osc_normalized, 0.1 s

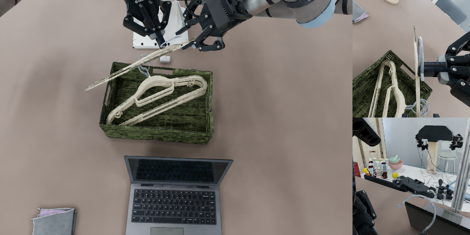R 460 -6 400, 77 43 -47, 48 -88 -1, 2. L 428 52 379, -8 -67 -74, -77 -43 47, 36. Camera 855 -11 824, -42 7 -91, 5 100 5

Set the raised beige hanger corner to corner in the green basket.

[0.000, 0.000, 0.000, 0.000, 0.000, 0.000, 1.00, -0.001, -0.015, -0.015, -0.007, -0.001, -0.001, 1.00]
